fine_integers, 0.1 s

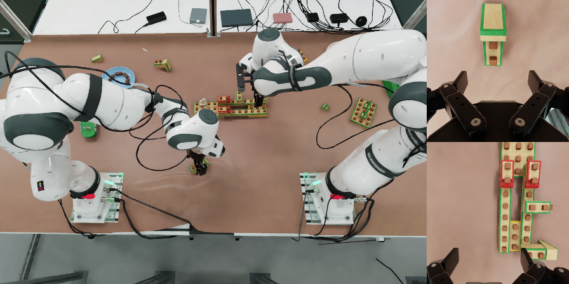R 360 -194 192, 0 0 -100, 100 3 0, 88. L 82 84 80, -15 22 -96, -88 -48 3, 87. Camera -268 -27 1087, 42 2 -91, 0 -100 -2
36022,-19361,19189,21899,22493,38,8833,8174,8435,7991,-25794,15435,3692,8724

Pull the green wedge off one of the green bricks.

36017,-19367,19189,21899,22492,50,8820,9215,7862,7485,-25487,15492,3369,8777
